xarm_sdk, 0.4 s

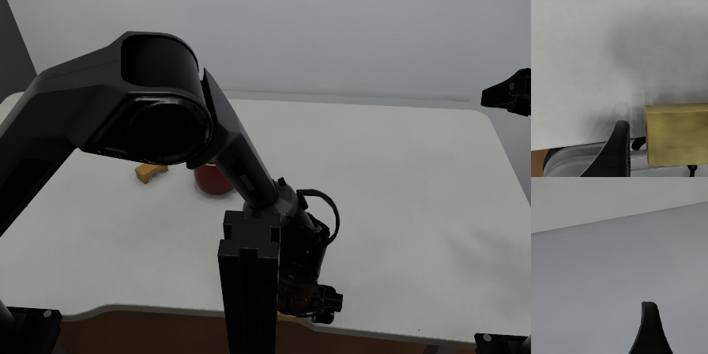R 310 -308 301, 67 47 -58, -30 88 37, 47. L 149 -33 17, 22 1 -98, -12 -99 -4, 77. Camera -214 -17 653, 72 4 -70, 6 -100 0
right.set_servo_cartesian([310.1, -307.9, 301.5, 147.6, 47.0, 174.1])
right.set_gripper_position(400)
left.set_servo_cartesian([148.8, -32.8, 16.5, -177.9, -12.3, -7.3])
left.set_gripper_position(654)

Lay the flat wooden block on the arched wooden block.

right.set_servo_cartesian([310.2, -307.8, 301.6, 147.5, 46.9, 174.0])
right.set_gripper_position(409)
left.set_servo_cartesian([151.0, -34.1, 16.5, -179.0, -12.2, -5.7])
left.set_gripper_position(666)
